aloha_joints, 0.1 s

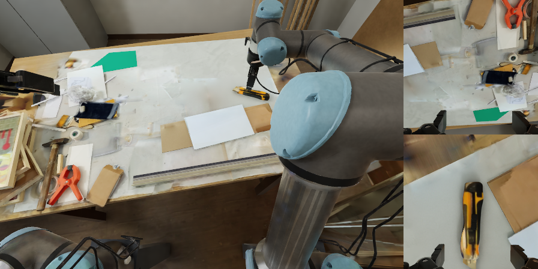R joints 88 -56 81 -115 -90 -76, 695 -194 90, 0 -1 -100, -96 27 0, 88. L joints 72 -127 112 -103 -82 -15, 370 363 427, 49 -1 -87, 1 100 -1, 87. Camera 95 -1 755, 46 2 -89, 1 -100 -2
[1.260, -2.221, 1.956, -1.799, -1.435, -0.270, 0.99, 1.537, -0.979, 1.419, -2.011, -1.576, -1.324, 1.00]

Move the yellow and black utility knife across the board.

[1.260, -2.221, 1.956, -1.799, -1.435, -0.270, 1.00, 1.536, -0.979, 1.421, -2.013, -1.575, -1.323, 0.97]
